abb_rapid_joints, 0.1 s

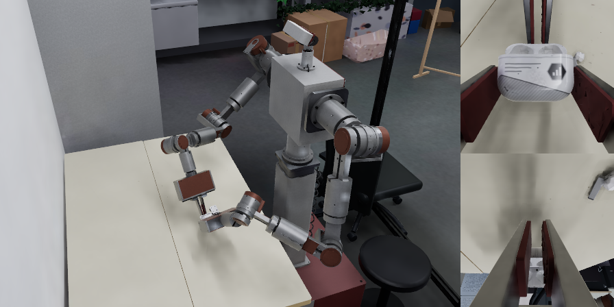R joints 144 -103 -117 -51 46 92 114, 463 85 61, -11 54 -84, -98 -19 0, 8. L joints -100 -74 123 -113 -53 71 39, 452 151 73, 14 -77 -63, -98 -18 0, 53. Camera 827 1413 1290, -28 -78 -56, -94 34 0
T_ROB_R: MoveAbsJ [144.5,-103.0,-117.0,-51.2,46.2,92.3,113.9], vmax, fine, tool0;
T_ROB_R: g_MoveTo 7.6;
T_ROB_L: MoveAbsJ [-100.2,-74.1,122.9,-112.9,-52.6,71.2,39.2], vmax, fine, tool0;
T_ROB_L: g_MoveTo 53.4;

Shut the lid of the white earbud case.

T_ROB_R: MoveAbsJ [142.6,-100.8,-118.0,-50.7,52.2,88.2,111.8], vmax, fine, tool0;
T_ROB_R: g_MoveTo 0.0;
T_ROB_L: g_MoveTo 13.0;
